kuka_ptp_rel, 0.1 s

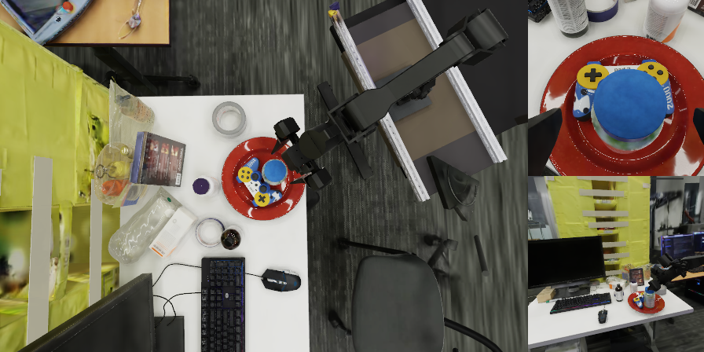R joints 7 95 71 -22 1 1, 452 52 164, 69 7 -72, 10 -99 0, 86. Camera 523 89 890, -2 -5 -100, -90 44 -1

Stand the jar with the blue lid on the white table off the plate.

PTP_REL {A1 -0.05, A2 0.88, A3 0.06, A4 0.79, A5 -0.05, A6 -0.05}
